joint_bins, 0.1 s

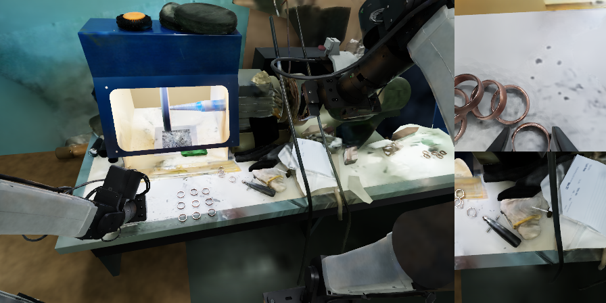R joints -12 77 99 -84 -7 -11, 277 -288 323, 48 2 -88, 1 -100 -1, 98. L joints -26 86 24 9 -17 -22, 299 165 15, 64 3 -77, 4 -100 -1, 24. Camera -84 -3 569, 72 -17 -68, -16 -98 8

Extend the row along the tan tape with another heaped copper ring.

128 128 128 128 128 128 255 128 122 128 126 130 129 34
